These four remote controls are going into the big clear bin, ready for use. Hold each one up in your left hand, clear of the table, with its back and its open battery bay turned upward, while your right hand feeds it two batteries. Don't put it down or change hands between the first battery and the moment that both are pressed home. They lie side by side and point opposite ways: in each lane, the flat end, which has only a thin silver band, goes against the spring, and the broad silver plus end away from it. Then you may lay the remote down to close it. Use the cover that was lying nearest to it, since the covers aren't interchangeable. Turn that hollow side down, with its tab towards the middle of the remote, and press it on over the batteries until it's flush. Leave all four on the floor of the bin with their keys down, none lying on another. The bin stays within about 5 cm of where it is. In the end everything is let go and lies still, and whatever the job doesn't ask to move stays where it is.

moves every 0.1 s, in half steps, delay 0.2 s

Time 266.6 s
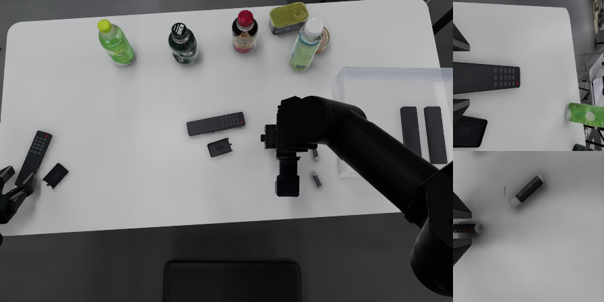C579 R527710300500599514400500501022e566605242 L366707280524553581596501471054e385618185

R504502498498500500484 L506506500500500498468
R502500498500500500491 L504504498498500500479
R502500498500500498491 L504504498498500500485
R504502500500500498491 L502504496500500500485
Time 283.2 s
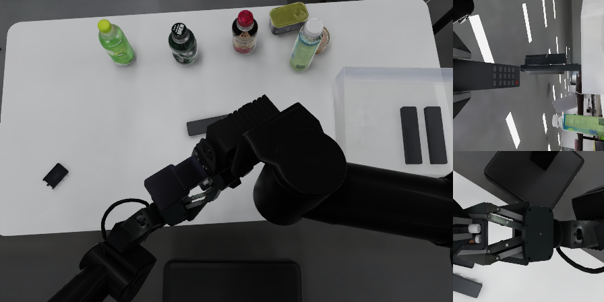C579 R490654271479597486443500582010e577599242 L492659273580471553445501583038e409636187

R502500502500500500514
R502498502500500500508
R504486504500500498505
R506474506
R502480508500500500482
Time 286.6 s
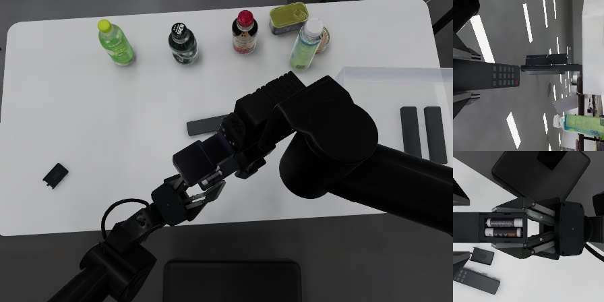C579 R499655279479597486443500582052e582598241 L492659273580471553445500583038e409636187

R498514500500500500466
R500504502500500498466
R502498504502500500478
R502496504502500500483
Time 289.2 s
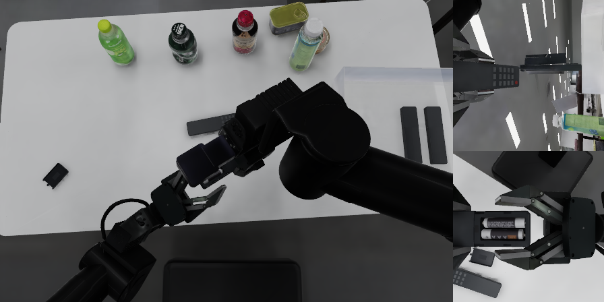C579 R499660279479597486444500583038e582599240 L490658272579471554444502583056e405634185

R517540489502454496490 L409508471447508485500
R529552489506438492490 L405514479431510478500
R531554490508426492490 L398516491419510474500
R527552489508420492490 L404514495419506472500
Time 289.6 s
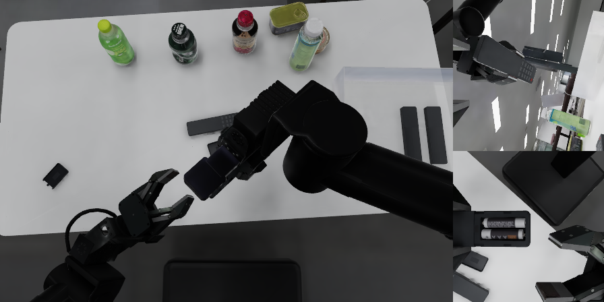C579 R500665277484597483425499566038e581599240 L473660268579479558449531580056e392625180

R524550493510418495490 L408510501421500472500
R522546495510418497490 L414510502419496470500
R524544493510418499490 L416506506422492468500
R522544493510418501490e449500511 L417504508426488466500
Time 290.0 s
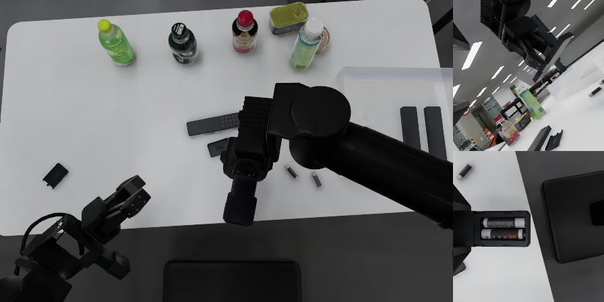C579 R505676274497599485401499511038e576598243 L454664268577500564464583543056e376606179

R522544493510418501490e451502509 L417504512426484466500
R517546489508418502490 L413508512426478468500
R515546489508416504490 L413506514428474468500
R515548491506422504490 L415514512430472466500
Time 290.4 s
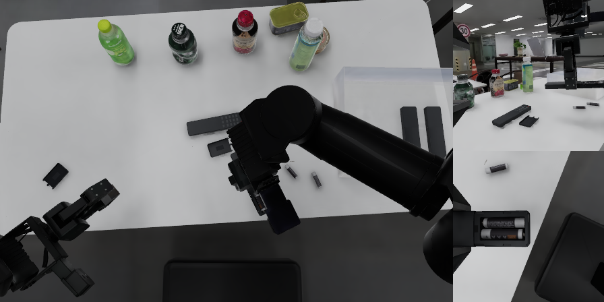C579 R511688272503600494418500443038e566597245 L435667268571521567493597476056e370592181

R513550489504422504490 L415518514432468464500
R511554487504438504490 L415528510432462464500
R509556488502456504490 L416534506432460464500
R512556493500480500490 L418546502434458465500
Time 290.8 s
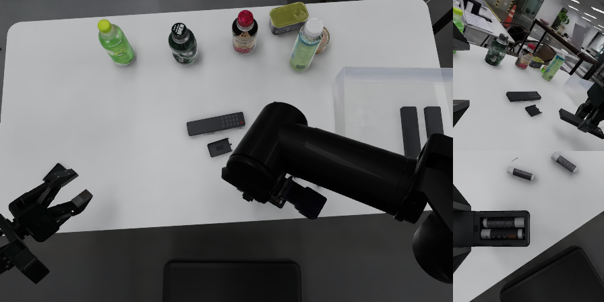C579 R513697271501600499453500412038e563597246 L420670270565537567524573436056e369589182

R512554499 L418554502436454467500
R504544496 L422562500442454469500
R504534494 L424562500447456471500
R500518498 L428564502465470480500
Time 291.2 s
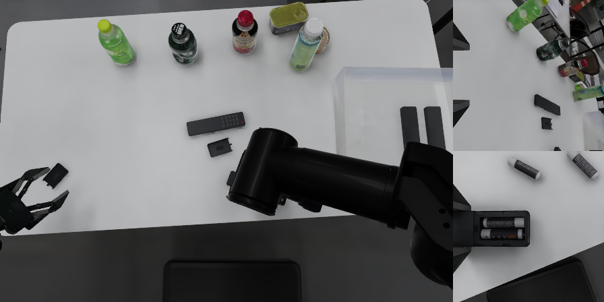C579 R514708270500600500465500406038e562599245 L402680272555553564562525426056e369589181

R502508498 L427558510483482489500
L429554512492490496500
L439546513
Re504510494 L467524514e524550503
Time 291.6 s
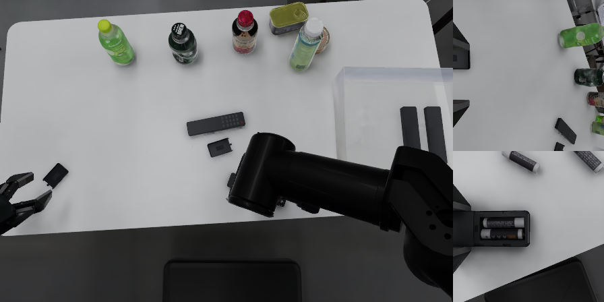C579 R514711270500600500465500406038e561601244 L386693271550562560577500436056e372596182

Re504510494 L491504512e510522497
R500500496 L500498504
hold
R502498504
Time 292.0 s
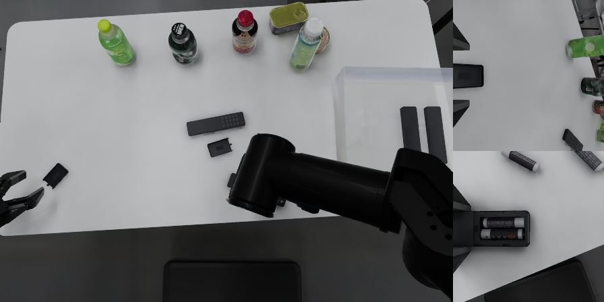C579 R514711269500600500466500406038e561602244 L380697273550562561577500437056e375604183

R502498504
hold
hold
hold
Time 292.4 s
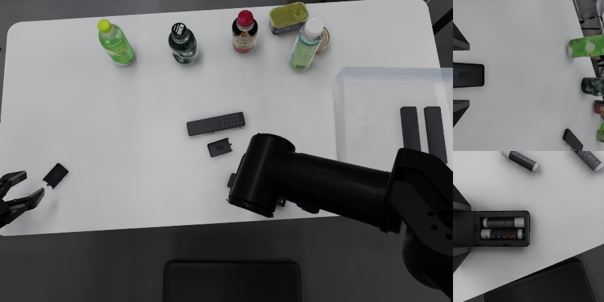C579 R514711270500600500466500406038e561602244 L380697273550562561577500437056e375604183

hold
L508526508
L515552517
R500502500500500500514 L521550523
R500500500500500500511 L517536523
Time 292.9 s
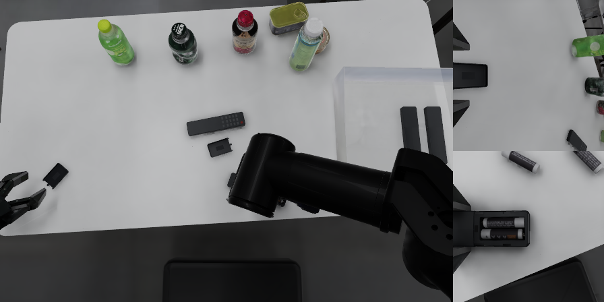C579 R514711270500600500466500406038e561602244 L381701273550563560577500437056e377607184

R500494500500500500516 L511524519
R500488500500500500510 L509516513
R500474502502500500506 L506506508502500500466
R500462504 L502500504502500500466
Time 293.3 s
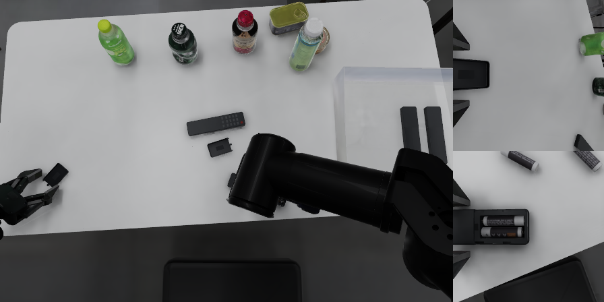C579 R514711269500600499466499406052e561602244 L383709276550562561578500437056e384616188

R498474506 L500500502500500500477
R498490506 L500502502500500500486
R500498502 L500502502500500500486
L500502500500498500486
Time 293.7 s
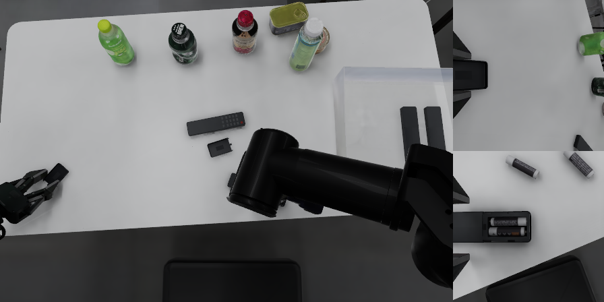C579 R514706269500600500465500406056e563600245 L384709277550561561577500437037e385617189

hold
hold
hold
hold
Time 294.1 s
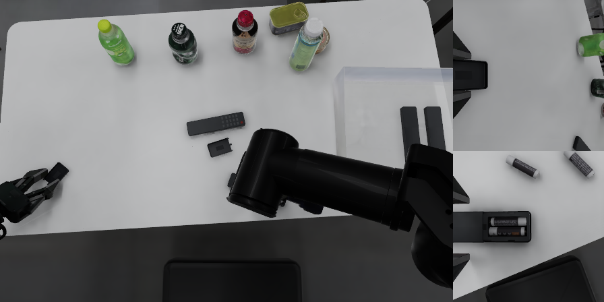C579 R514706269500600500466500406056e563600245 L384709277550561562578500437037e384616189

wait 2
R491476516500512500500 L502464498
R482452529502524500500 L506428498
R472438541506550500500 L520406499514514507490
R472434539506572502500 L538406498523524513490
R472438529502586508500 L562418497539534520490
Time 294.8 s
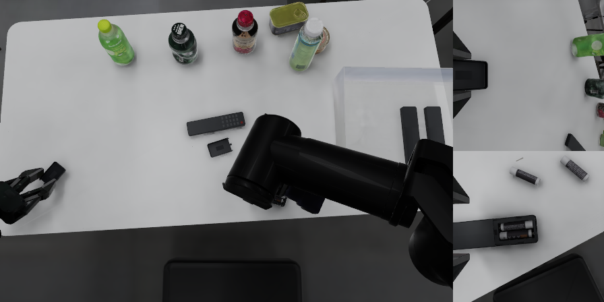C579 R513699273502600502452502412056e563599245 L385701277550561562577501437037e378609185

R481440523497592510500 L580424496553542527490
R489438519493598512500 L588436495558544531490
R493438516489598513500 L586436496562544533490
R496442506483592515500 L582436500566540531490
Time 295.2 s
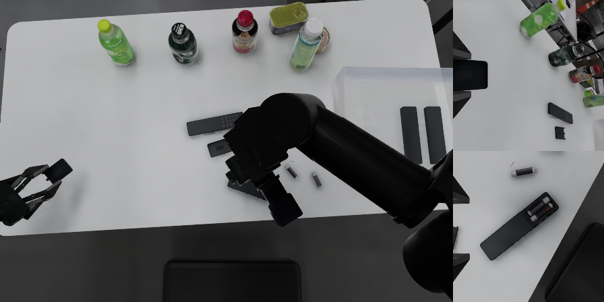C579 R507685280499600503410501456056e567605242 L399685275556551565555536425037e373600182

R494442502481588517500 L578432504570538532490
R494438502481588519500 L578434506570536532490
R492432500479588519500 L576436504572532534490
R486430493477582517500e527514475 L578440502572528534490
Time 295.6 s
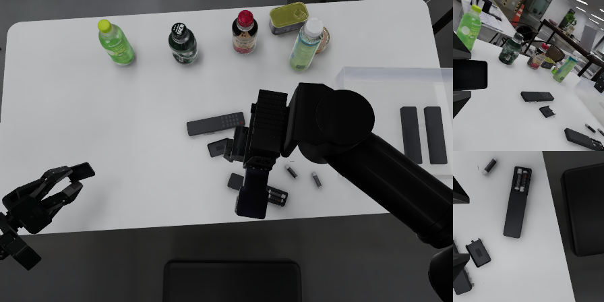C579 R506671283488599496404490525056e578611235 L416674274565534568518580443037e372597182

R479430489477576517500e515508487 L580444496572526532490
R463436476478552505500 L584452494574522532490e505518480
R444442463478530499500 L588460495576518532490e513540477
R428456458486512499500 L594468493577512528490
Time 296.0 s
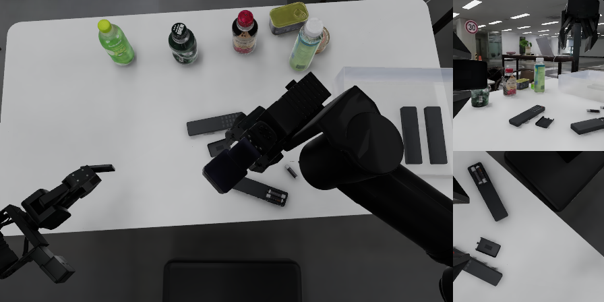C579 R504657282474596490436490576056e582614231 L431664274572515567484599494037e371596180

R430472456490502497500e462470534 L596474493577508526490
R457490472e486464531 L601480491577504526490
R488496497 L602484493577500526490
L606486498577496524490
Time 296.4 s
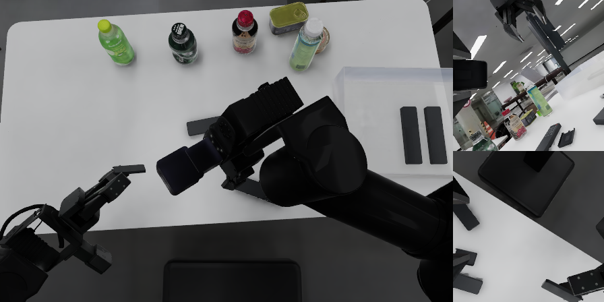C579 R491649273474595482443500582056e575612235 L450659272577496564462577551037e378608176

Re511476511 L610486500579492522490
Re513470515 L608486504569490518490
R504498504 L602488505559488515490
L578488508542488510490
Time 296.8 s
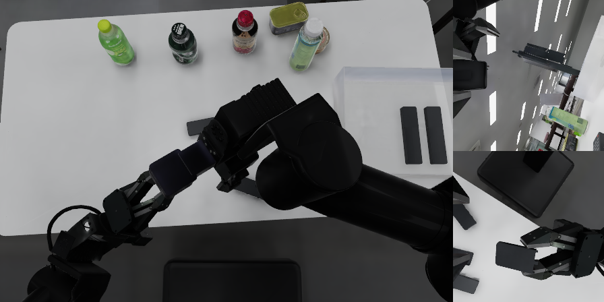C579 R491649274475595482443500582056e576608238 L474657269579474556448522583037e396629175

L558490509528492503490
Re509476511 L526492509514496501490
Re509476511 L503494514
R506500506 L495494510
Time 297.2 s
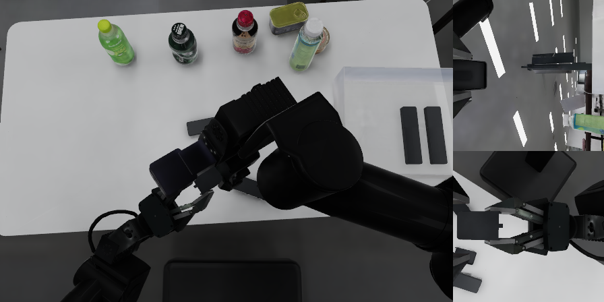C579 R490649273474595482443500582056e576606239 L487656269577466553443500582037e409637178

L497496510
L498496508
L498496506
L500498504
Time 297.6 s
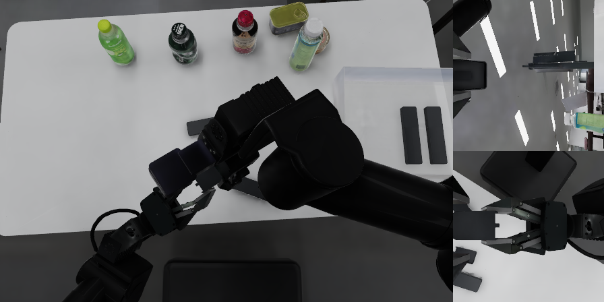C579 R491649274475595482443500582056e577604240 L487655269577466554443500582037e410638178

hold
hold
hold
hold
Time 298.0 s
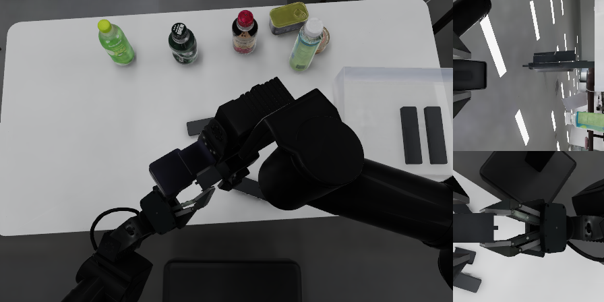C579 R491649274475595482443500582056e577604240 L487655270577466554443500582037e410638178

R498512498
R494526496
R494530494
R490528491e498498502
R492516494500498500464e500494504
R500502498502498498464
